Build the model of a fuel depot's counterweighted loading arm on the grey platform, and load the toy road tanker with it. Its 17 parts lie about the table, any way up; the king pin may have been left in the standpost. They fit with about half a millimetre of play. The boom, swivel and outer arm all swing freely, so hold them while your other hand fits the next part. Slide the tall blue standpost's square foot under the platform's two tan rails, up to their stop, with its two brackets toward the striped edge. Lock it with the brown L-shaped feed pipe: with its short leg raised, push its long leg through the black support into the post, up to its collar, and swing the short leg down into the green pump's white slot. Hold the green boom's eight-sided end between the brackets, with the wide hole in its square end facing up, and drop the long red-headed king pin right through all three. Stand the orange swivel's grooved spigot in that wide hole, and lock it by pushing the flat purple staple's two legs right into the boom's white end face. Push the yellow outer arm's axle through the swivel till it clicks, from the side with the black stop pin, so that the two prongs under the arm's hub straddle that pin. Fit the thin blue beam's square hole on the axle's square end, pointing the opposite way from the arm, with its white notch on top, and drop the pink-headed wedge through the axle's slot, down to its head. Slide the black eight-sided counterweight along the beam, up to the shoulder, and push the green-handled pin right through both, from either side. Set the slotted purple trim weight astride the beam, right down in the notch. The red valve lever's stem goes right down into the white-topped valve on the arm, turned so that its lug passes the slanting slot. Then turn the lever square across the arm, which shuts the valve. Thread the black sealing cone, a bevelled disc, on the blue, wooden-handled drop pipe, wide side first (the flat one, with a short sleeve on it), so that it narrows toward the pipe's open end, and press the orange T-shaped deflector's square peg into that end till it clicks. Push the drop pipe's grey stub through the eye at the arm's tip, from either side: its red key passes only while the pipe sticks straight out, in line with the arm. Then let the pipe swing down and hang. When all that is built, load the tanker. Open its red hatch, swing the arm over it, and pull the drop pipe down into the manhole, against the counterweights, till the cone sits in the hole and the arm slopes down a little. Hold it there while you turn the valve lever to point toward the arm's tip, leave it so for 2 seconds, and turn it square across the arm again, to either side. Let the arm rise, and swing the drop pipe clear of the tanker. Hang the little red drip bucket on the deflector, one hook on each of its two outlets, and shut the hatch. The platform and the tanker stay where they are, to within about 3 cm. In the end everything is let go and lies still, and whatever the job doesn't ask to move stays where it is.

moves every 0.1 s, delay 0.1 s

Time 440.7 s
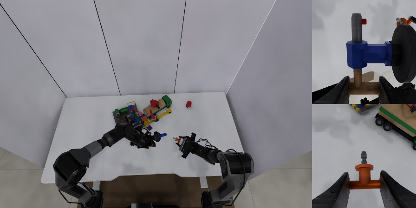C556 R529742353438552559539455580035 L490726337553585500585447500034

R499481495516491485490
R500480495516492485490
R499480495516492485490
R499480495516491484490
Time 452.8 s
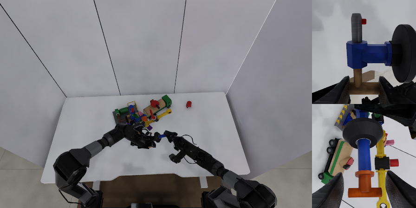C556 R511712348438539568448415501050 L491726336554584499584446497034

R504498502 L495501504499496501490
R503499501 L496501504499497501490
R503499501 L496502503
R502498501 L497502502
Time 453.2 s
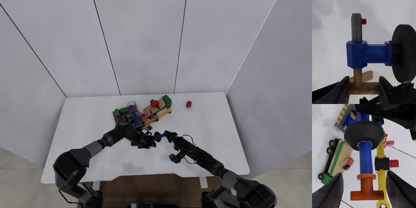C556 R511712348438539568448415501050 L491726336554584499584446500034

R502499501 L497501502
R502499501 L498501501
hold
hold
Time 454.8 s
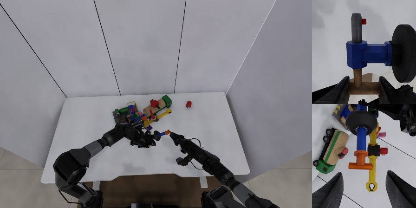C556 R520704343439534572443418490050 L491724338553584503584447505034

R511495492513496492500 L523489511498483497490
R510495491513495492500 L525489512498481496490
R509496491513495491500 L526487511498481495490
R508497490513495491500 L527486511498481494490
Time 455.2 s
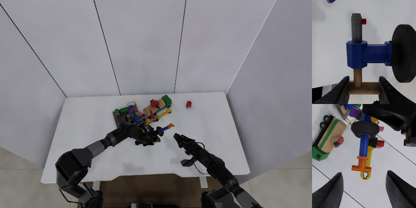C556 R524701341439528574437426477050 L499720341555583512579444523034

R505500492508496493478 L528485510497481492490
R501502494504497496478 L529484509497482491490
R499503496501498499488 L530482507497482490490
R499504497 L529482505497483490490
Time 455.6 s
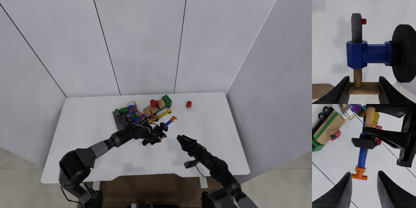C556 R525700339439526575434432470029 L506715344558579520569440539034

R499503498 L521487503498489492490
R499503498 L519489502498491493490
R499502499 L518490502498492493490
R499502499 L518490501499492493490
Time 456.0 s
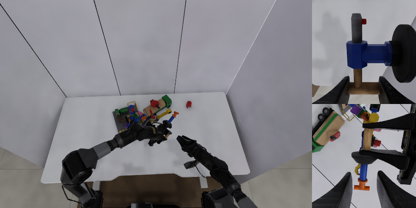C556 R525700339438526574434432469028 L513710344561575526558436551034

L516491501499494494490
L514493501500496495490
L512494500500496495490
L512495500500497496490
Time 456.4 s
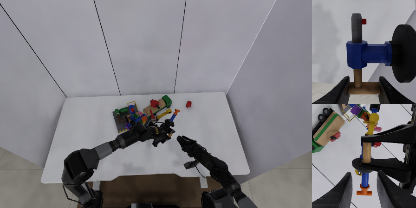C556 R525701339438526574434431469028 L516707345563572529549434556034

L511495500500497496490
L511494500500497496490
L510495500500498496490
L509497500
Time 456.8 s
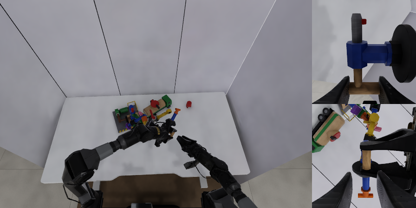C556 R525701339438526574434431469028 L519705345565570531544433560034

L507499500
L506501499
L505501499
L505501499
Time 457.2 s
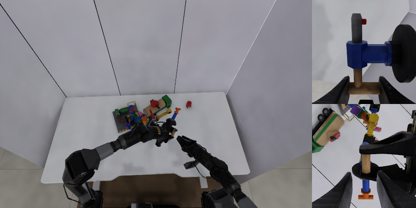C556 R525701339438526574434431469028 L520705345565569531543432560034

L504501499
L502501499
hold
hold
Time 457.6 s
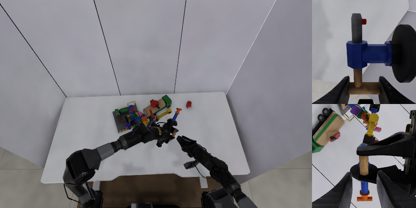C556 R525701339438526574434431469028 L521705344566568531543432559034

hold
hold
R498501503
R496501505
R495500506
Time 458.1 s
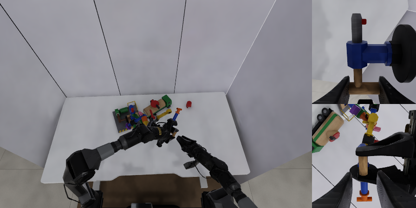C556 R525700339438525574435431468028 L521705344566568531543432559034

R496501507
R496501508
R495501509
R495500510
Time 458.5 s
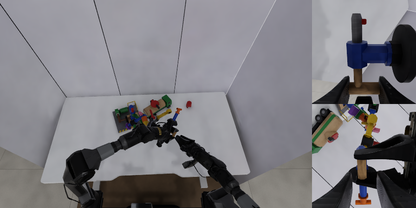C556 R523701340437525574435431468028 L521705344566568531543432559034

R495498511
R494498511
R494498510
R494498510
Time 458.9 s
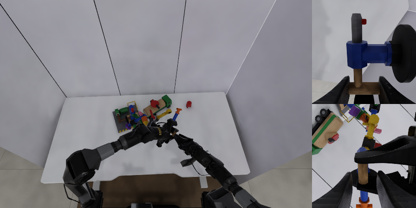C556 R522702342438526574434431469028 L521705344566568531543432559034

R495497509
R494496509
R493496509
R493496508
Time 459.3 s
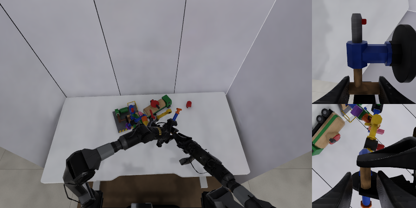C556 R521703344439527574434432470028 L521705344566568531543432559034

R493495508
R492495508
R494494507
R495494505
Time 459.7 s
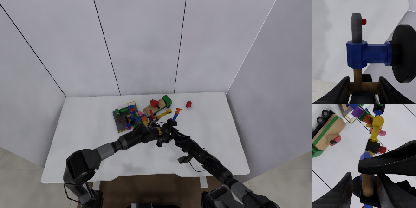C556 R519705346439528574433432471028 L521705344566568531543432559034

R497493504
R497493503
R497493503
R497494503
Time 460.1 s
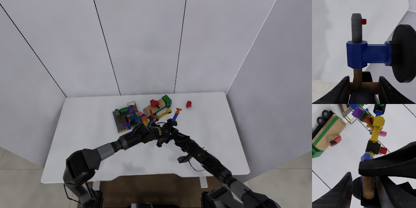C556 R519705346439528574433432470028 L521705344566568531543432559034

R498495503
R498497501
R499499501
hold
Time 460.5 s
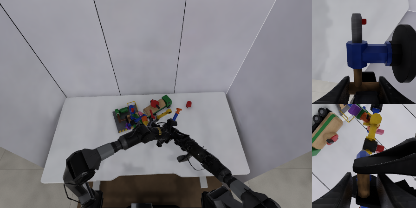C556 R518703347438526574434431469028 L521705344566568531543432559034

hold
hold
hold
R501500500500500501481
R501500500500500501481
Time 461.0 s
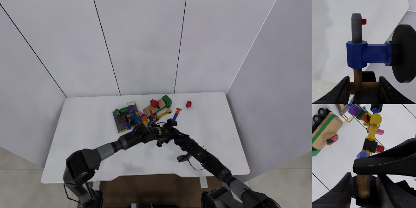C556 R518704347438526574434431469024 L521705344566568531543432559034

R500500500500500500491
hold
hold
hold
R500500499500500500487
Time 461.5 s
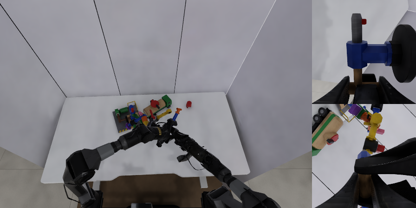C556 R518704347438526574434431470013 L520705344566568531543432559034

R500500499500500500487
R500500499500500500488
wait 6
L500500500500500500515
L500500500500500500515
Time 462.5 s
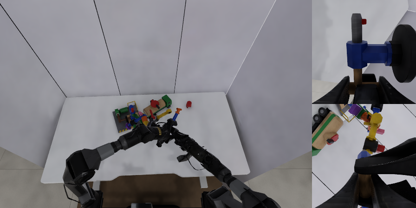C556 R518704347438526574434431470013 L520705344566568531543432559034

L500500501500500500513
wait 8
L492491497501499500500
L485483494
L472481493498497499500
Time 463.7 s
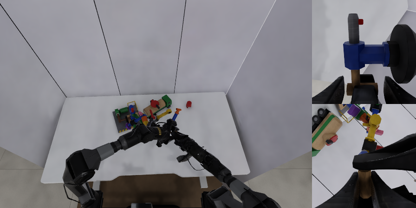C556 R518704347438526574434431469013 L520703344566568532542431558047

L463485492494496499500
L456492495490493499500
L453498497487490498500
L458501497487491498500
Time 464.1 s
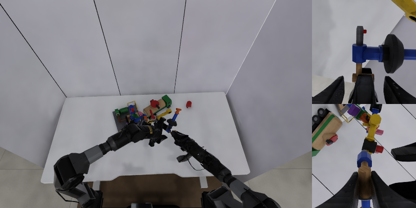C556 R518704347438526574434431469013 L509698343566568533538433563047

L458503498487490496500
L458504500486488495500
L464504500488490496500
L464505503487488495500
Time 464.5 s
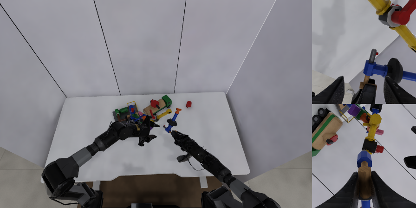C556 R518704347438526574434431469013 L496698345564569532526440576047

L462507505485487495500
L471507503488490496500
L474510506487490495477
L473513510485488494477
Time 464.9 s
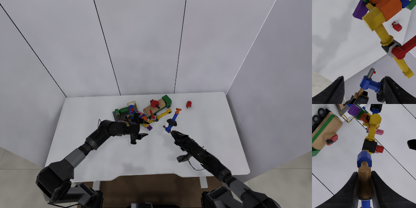C556 R518704347438526574434431469013 L485700349563571532513449585042

L470516516482486492488
L471519520481486492500
L476524523480487491500
L479526525480488490500
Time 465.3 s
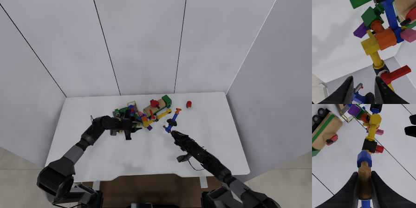C556 R518704347438526574434431469013 L476704356563571531495463593025

L487518517486492492500
L491514517488493492500
L493513516489494493500
L494513516489494493500
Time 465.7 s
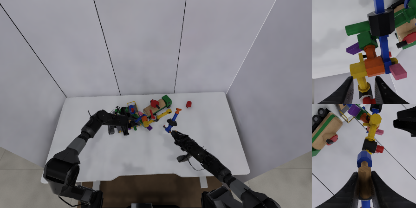C556 R518704347438526574434431469013 L470711365565571528480480596025

L494511513490496494500
L496509510492497494500
L497507508493498494500
L499506506494498495500
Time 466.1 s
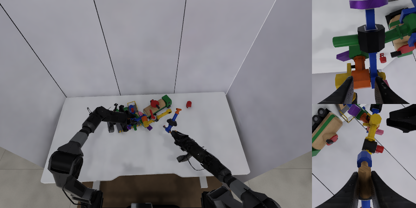C556 R518704347438526574434431469013 L468714370567570526475488596025

L499505504494498495500
L499504504495498496500
L499504504495498496500
L499504504495499496500
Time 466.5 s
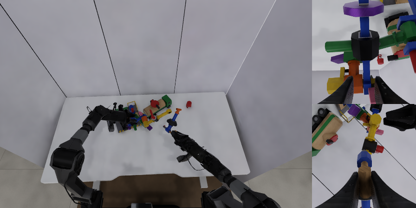C556 R518704347438526574434431469013 L467716372568569526472492596025

L500503502495499496500
L501501499496500496500
L502500498497500497500
L502499497498500497500
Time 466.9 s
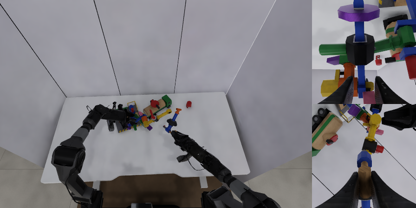C556 R518704347438526574434431469013 L467717374568568525470494595025

L502499497498500498500
L502500497497501498500
L501500497497501498500
L501500498
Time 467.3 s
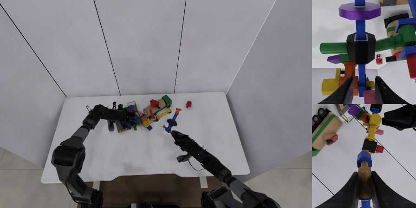C556 R518704347438526574434431469013 L467717373570568524471496596025

hold
hold
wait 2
L506505502
L511509503
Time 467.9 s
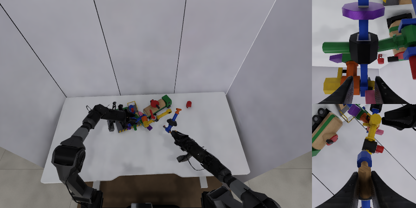C556 R518704347438526574434431469013 L467717373570567523471497596025

L513511504
L511508504
L509507504
L508507504
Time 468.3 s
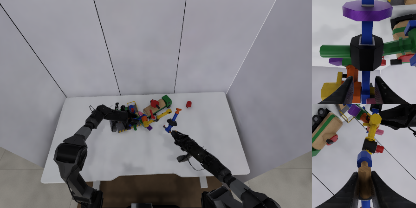C556 R518704347438526574434431469013 L470720373571567522471499596025

L508507504
L508506504
L508506504
L508506504
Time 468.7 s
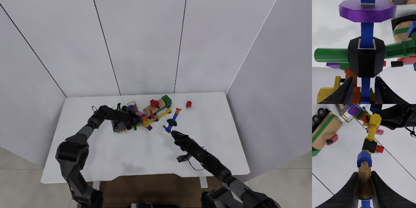C556 R518704347438526574434431469013 L472722374571567522471500596025

L507505504
L505503503
L504501502
L503500502502499501475
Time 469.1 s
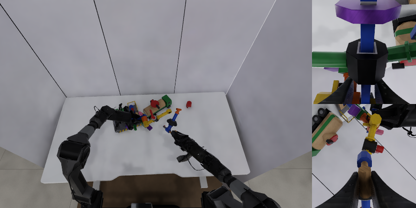C556 R518704347438526574434431469013 L474724375571567522471500596025

L502500502502500501475
L502500501501500501488
L502500501501500500491
L501500501501500500491
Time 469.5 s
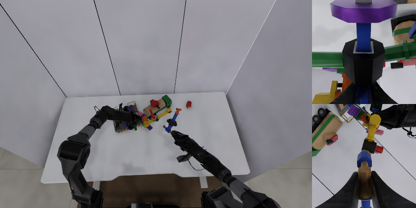C556 R518704347438526574434431469013 L474724375570567523471498596009

L501500500501500500491
hold
hold
hold
hold
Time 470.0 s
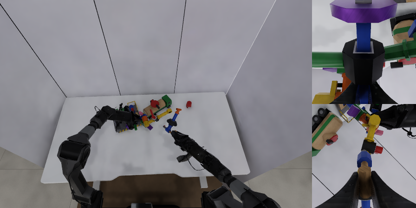C556 R518704347438526574434431469013 L474724375570567523471497596009

hold
L495500496500497500491
L490500493501494500491
L487500489501493500491
